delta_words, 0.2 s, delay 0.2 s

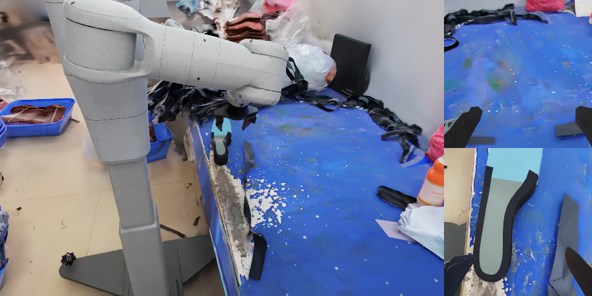R 36 547 992, -11 91 41, 98 2 20, 82. L 16 417 1206, 82 55 -11, -13 0 -99, 82. Camera 683, 0 54 84, 100 0 0

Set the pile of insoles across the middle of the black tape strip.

R left 41 down 29 away 24 tipaway 8 cw 6
